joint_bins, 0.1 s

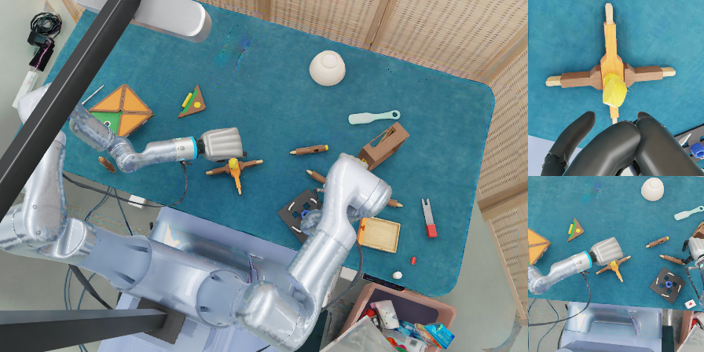R joints 77 -79 -25 -107 -5 67 -9, 408 -260 89, 3 46 -89, 99 -12 -3, 34, tips -22 89 120, -41 116 146, -39 76 93, -50 75 74, -64 75 60. L joints -65 -85 2 -97 61 48 48, 358 31 96, -11 -18 -98, 51 -85 11, 38, tips 12 92 125, 34 120 150, 30 72 85, 43 79 70, 57 75 56. Camera 7 -193 1224, 28 10 -95, 34 -94 0

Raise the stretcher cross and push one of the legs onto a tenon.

126 120 130 135 132 132 128 93 128 128 128 128 128 128 128 128 128 128 128 128 128 128 128 126 129 129 132 136 125 123 108 128 128 128 128 128 128 128 128 128 128 128 128 128 128 128
